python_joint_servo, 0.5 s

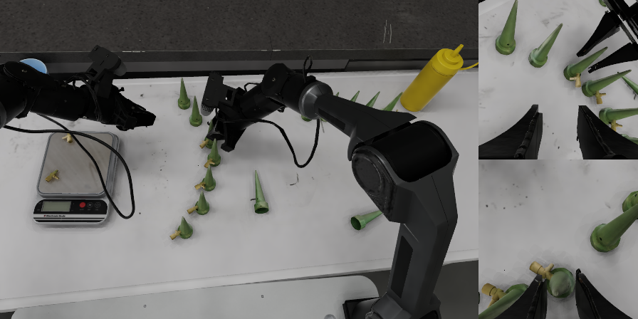R joints 21 122 -82 42 44 -80, 398 -30 57, 12 54 -84, 97 -25 -3, 23. L joints -5 107 -69 -58 55 67, 394 107 127, 20 -70 -68, -71 -59 39, 28. Camera 2 5 718, 44 -11 -89, -8 -99 9
right.servo_j([0.370, 2.125, -1.428, 0.725, 0.761, -1.400])
right.gripper.move(0.023)
left.servo_j([-0.088, 1.871, -1.211, -1.015, 0.968, 1.175])
left.gripper.move(0.028)

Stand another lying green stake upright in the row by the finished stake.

right.servo_j([0.294, 1.923, -1.283, 0.710, 0.771, -1.340])
left.servo_j([-0.030, 1.789, -1.079, -0.995, 0.903, 1.239])
left.gripper.move(0.029)
